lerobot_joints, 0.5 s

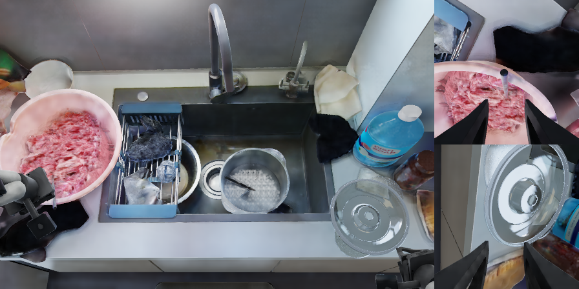R joints -65 123 -96 -109 -28 -29 -1, 194 -455 323, 56 13 -82, 79 19 58, 33. L joints -106 80 -105 -89 -25 -54 -44, 305 389 395, 11 0 -99, -54 84 -6, 35. Camera 46 -44 1287, 41 3 -91, 2 -100 -2
{"right_j1.pos": -64.9, "right_j2.pos": 122.8, "right_j3.pos": -95.7, "right_j4.pos": -109.1, "right_j5.pos": -27.8, "right_j6.pos": -28.7, "right_j7.pos": -0.7, "right_grip.pos": 37, "left_j1.pos": -106.1, "left_j2.pos": 79.5, "left_j3.pos": -105.3, "left_j4.pos": -88.5, "left_j5.pos": -24.6, "left_j6.pos": -53.7, "left_j7.pos": -44.4, "left_grip.pos": 38}

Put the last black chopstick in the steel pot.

{"right_j1.pos": -64.9, "right_j2.pos": 122.8, "right_j3.pos": -95.7, "right_j4.pos": -109.1, "right_j5.pos": -27.8, "right_j6.pos": -28.7, "right_j7.pos": -0.7, "right_grip.pos": 38, "left_j1.pos": -100.8, "left_j2.pos": 77.6, "left_j3.pos": -106.9, "left_j4.pos": -89.8, "left_j5.pos": -29.0, "left_j6.pos": -47.2, "left_j7.pos": -39.0, "left_grip.pos": 39}
